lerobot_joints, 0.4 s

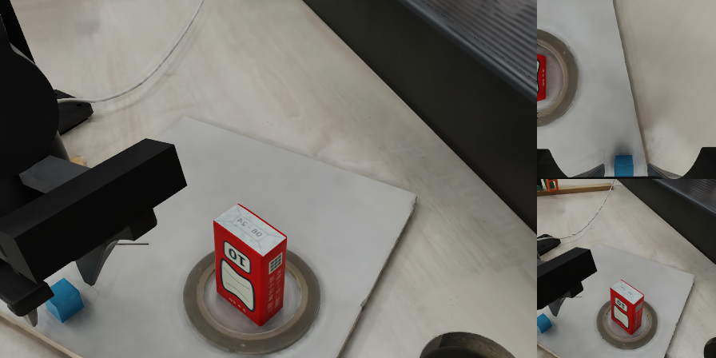R joints -28 84 46 -36 -5 -19, 223 -118 33, 29 -5 -96, -14 -99 1, 47. Camera 490 -256 358, -40 66 -64, 85 53 1
{"j1.pos": -28.2, "j2.pos": 83.9, "j3.pos": 46.5, "j4.pos": -36.3, "j5.pos": -5.4, "j6.pos": -19.3, "grip.pos": 63}

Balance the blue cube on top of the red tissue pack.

{"j1.pos": -28.1, "j2.pos": 85.2, "j3.pos": 46.5, "j4.pos": -36.2, "j5.pos": -5.4, "j6.pos": -19.2, "grip.pos": 63}
